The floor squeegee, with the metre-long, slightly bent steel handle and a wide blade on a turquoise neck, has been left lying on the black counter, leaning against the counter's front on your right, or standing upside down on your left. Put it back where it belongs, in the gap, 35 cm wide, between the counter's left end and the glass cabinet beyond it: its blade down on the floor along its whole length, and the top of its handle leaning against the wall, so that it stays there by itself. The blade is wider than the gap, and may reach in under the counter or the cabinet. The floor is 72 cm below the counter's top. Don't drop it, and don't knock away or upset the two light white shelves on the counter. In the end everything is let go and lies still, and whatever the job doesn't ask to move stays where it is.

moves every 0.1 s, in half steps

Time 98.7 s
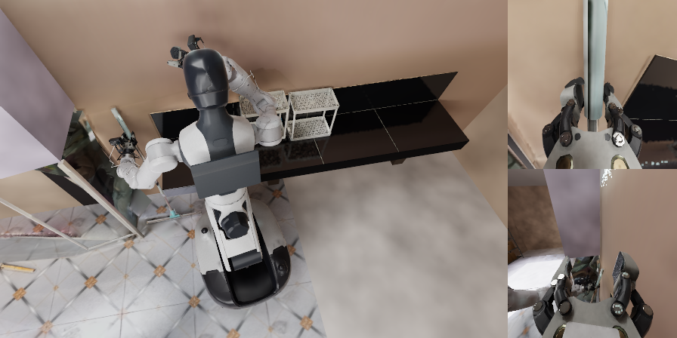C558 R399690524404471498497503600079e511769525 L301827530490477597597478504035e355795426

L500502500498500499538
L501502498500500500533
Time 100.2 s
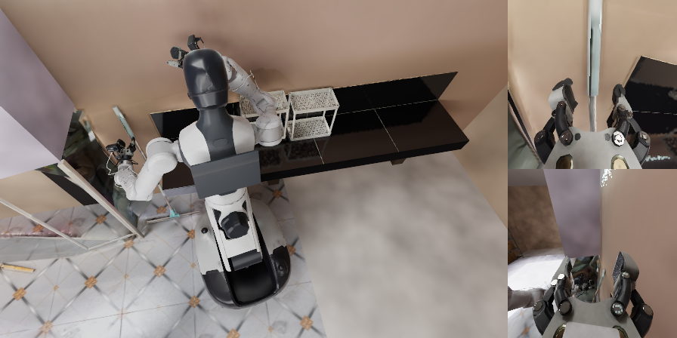C558 R399690524404471498497503600079e511769525 L302824515490477597597477505069e356795408

L503456435
L502454436e488460419
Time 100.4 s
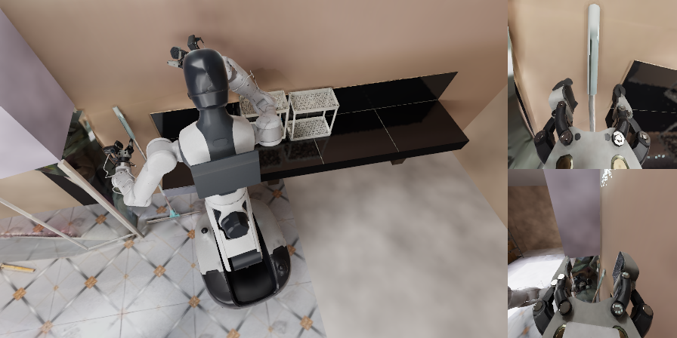C558 R399690524404471498497503600079e511769525 L302819509490477597597476505069e356792400

L501460452e486460438
L505472467
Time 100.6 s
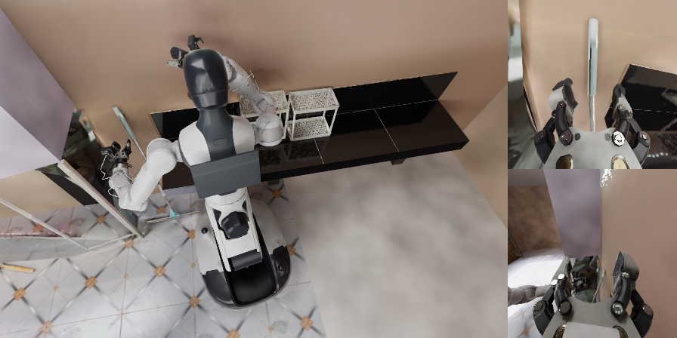C558 R399690524404471498497503600079e511769525 L302815504490477597597477505069e354789394

L503488484
L501496494
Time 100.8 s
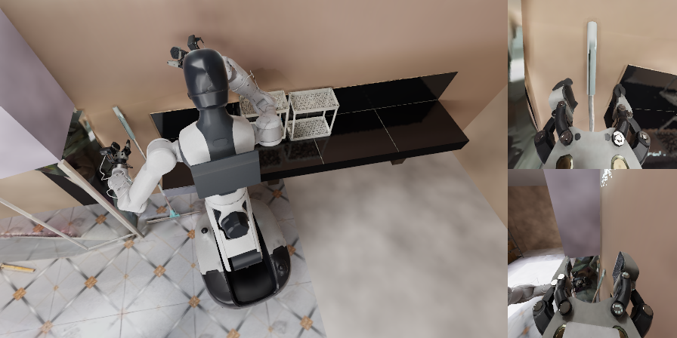C558 R399690524404471498497503600079e511769525 L302814503490477597597477504069e354788392

hold
hold
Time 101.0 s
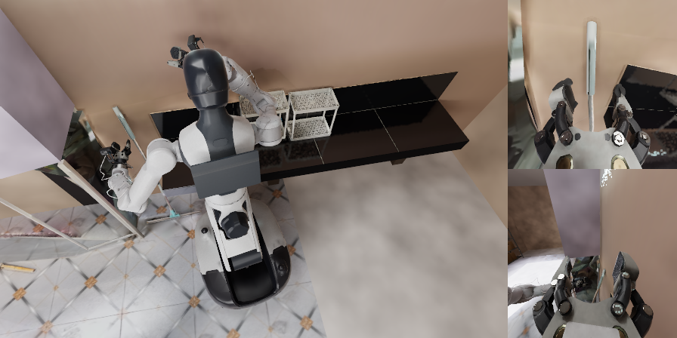C558 R399690524404471498497503600079e511769525 L302814503490477597597477504069e354788392

hold
hold
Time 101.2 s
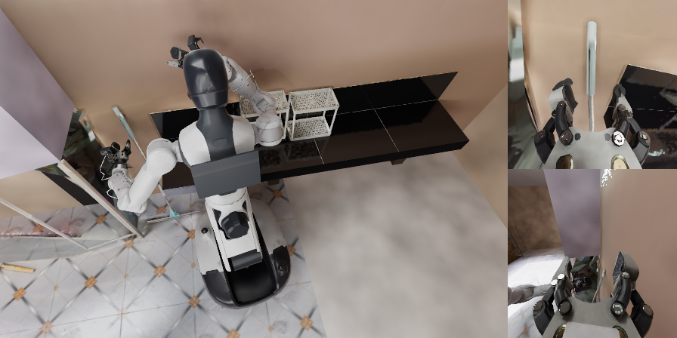C558 R399690524404471498497503600079e511769525 L302814503490477597597477504069e354788392

hold
hold
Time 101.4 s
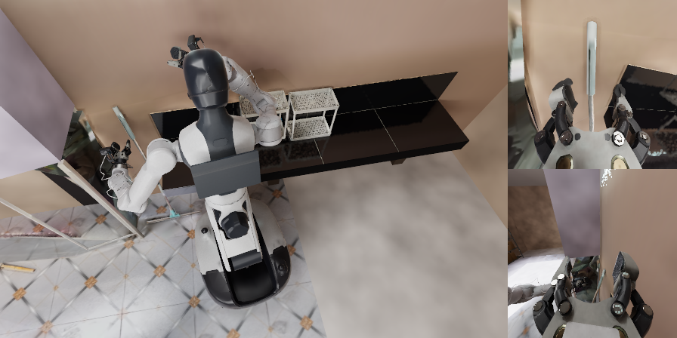C558 R399690524404471498497503600079e511769525 L302814503490477597597477504069e354788392

hold
hold
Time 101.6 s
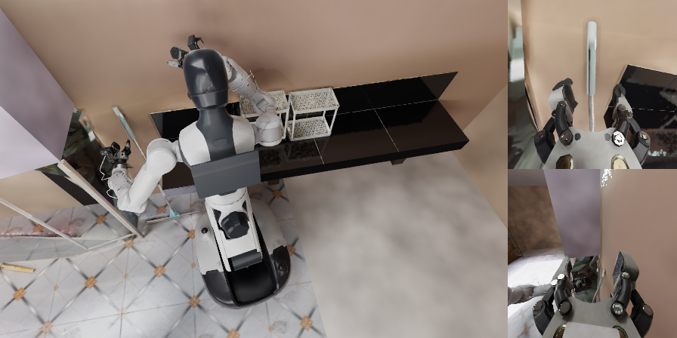C558 R399690524404471498497503600079e511769525 L302814503490477597597477504069e354788392

hold
hold
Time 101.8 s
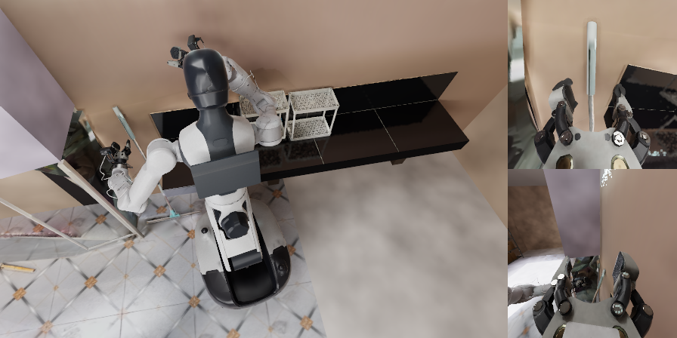C558 R399690524404471498497503600079e511769525 L302814503490477597597477504069e354788392

hold
hold
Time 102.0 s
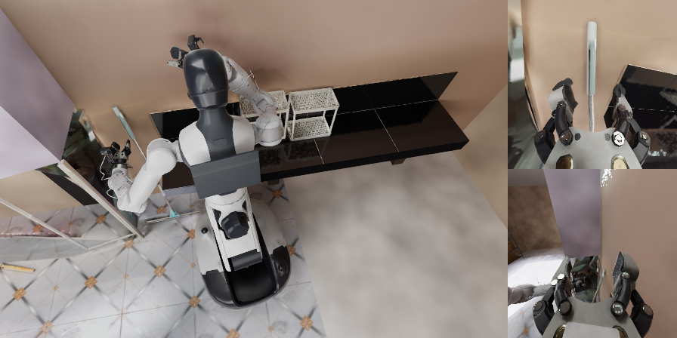C558 R399690524404471498497503600079e511769525 L302814503490477597597477504069e354788392

done
